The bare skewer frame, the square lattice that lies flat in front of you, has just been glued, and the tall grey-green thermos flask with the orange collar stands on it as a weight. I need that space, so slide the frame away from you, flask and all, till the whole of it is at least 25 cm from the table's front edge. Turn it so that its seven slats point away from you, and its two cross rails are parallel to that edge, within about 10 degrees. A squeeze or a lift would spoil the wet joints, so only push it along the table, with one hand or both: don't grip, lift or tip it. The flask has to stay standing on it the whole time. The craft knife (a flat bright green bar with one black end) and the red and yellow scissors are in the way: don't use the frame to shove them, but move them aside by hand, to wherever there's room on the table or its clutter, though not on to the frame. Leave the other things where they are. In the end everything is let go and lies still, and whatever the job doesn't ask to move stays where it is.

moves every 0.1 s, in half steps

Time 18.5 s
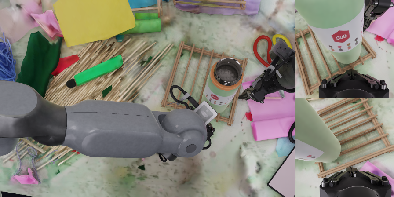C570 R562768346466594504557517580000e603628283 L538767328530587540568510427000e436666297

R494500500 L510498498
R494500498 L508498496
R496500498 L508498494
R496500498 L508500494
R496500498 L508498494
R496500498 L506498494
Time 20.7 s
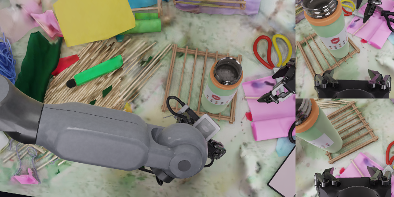C570 R574745344465594503556518581088e612614272 L536744313531587539568509427089e428658300

R512502497 L494502506
R512502499 L494502504
R512502499 L494502504
R512504499 L494502504
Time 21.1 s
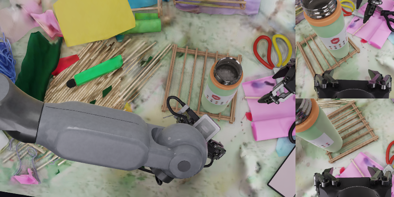C570 R575745344465594503556518581089e612614272 L536744313531587539567509427089e429657300

R510502500 L494502504
R506500500 L496500504
R504500500 L496500504
L498502502
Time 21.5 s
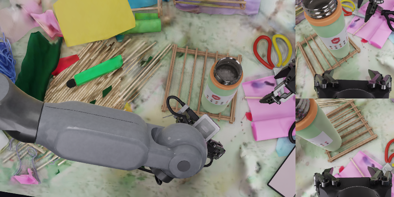C570 R576745344466594503557518581089e613614272 L535744313531587539567510427089e429657300

hold
hold
hold
hold
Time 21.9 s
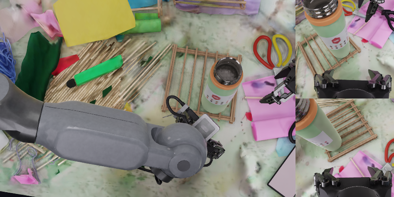C570 R576745344466594503557518581089e613614272 L535744313530587540567510427089e428657300

hold
hold
hold
hold
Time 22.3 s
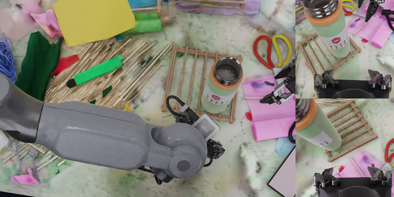C570 R576745344466594503557518581089e613614272 L535744313530587540567510427089e428657300

hold
hold
hold
hold
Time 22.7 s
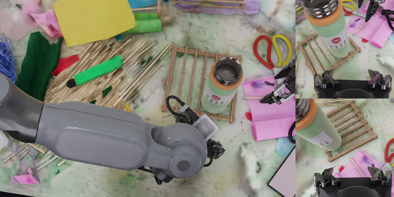C570 R576745344466594503557518581089e613614272 L535744313530587540567510427089e428657300

done
